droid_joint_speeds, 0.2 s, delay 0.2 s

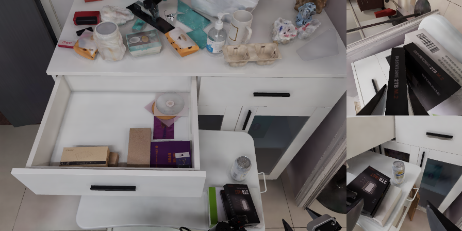R joints -28 36 41 -26 -58 -20, 254 -278 209, 84 48 -26, 50 -87 0, 88. L joints -66 94 63 12 -18 98, 249 -128 116, 59 -67 -45, -13 48 -87, 28. Camera -33 71 1076, 58 8 -81, 13 -99 0

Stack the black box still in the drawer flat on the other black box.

[0.00, 0.00, 0.00, 0.00, 0.00, 0.00, 0.00, 0.00, 0.01, 0.11, -0.22, 0.01, -0.03, 0.27]
